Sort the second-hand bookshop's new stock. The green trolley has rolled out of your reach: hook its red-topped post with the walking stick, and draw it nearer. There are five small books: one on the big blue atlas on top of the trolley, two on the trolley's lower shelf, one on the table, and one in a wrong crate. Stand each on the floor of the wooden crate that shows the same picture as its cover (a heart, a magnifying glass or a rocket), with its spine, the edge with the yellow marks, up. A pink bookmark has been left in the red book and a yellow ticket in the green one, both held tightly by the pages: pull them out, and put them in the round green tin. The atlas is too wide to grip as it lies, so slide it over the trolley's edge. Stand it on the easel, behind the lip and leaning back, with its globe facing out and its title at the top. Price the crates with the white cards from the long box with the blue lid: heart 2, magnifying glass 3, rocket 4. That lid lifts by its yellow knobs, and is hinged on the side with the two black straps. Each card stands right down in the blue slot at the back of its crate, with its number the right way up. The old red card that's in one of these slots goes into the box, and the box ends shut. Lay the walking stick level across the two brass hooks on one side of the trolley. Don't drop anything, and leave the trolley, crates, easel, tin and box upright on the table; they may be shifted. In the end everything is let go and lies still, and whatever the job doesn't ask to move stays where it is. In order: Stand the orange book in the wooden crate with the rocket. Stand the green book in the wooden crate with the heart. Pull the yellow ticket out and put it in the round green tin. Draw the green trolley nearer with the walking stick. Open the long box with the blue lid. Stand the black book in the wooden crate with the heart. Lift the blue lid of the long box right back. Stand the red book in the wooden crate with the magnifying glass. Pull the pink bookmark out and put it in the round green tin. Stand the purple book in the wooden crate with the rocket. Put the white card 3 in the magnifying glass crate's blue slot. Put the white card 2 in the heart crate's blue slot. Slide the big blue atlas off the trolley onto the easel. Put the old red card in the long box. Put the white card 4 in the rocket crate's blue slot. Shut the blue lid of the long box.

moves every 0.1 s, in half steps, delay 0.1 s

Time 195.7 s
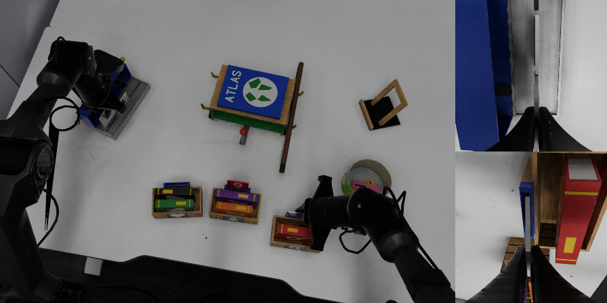C567 R538713303464591518483512402002 L426718365500600501589501455002

R487496508490490520499
R490496514497490529499
R502500512499494529499
R508500511500498522499
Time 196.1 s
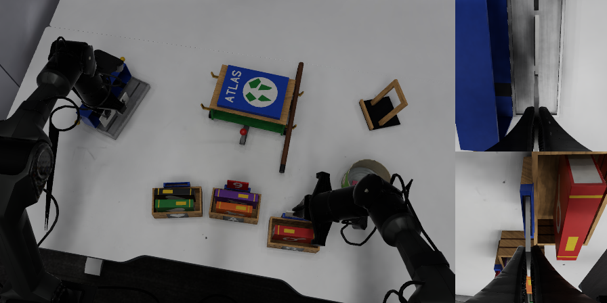C567 R536714304454588510486504401002 L426718365500600501589501455002

R512502510499502516499
R509502506498502511499
R511506504497504505499
R513508504496504499499
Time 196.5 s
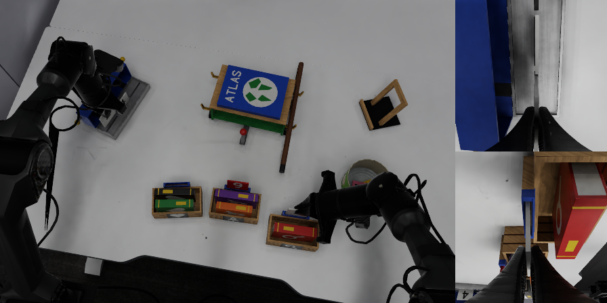C567 R538715305446584510484502401002 L426718365500600501589501455002

R515510503497506496499
R515510503497504496499
R513508502
R512506500
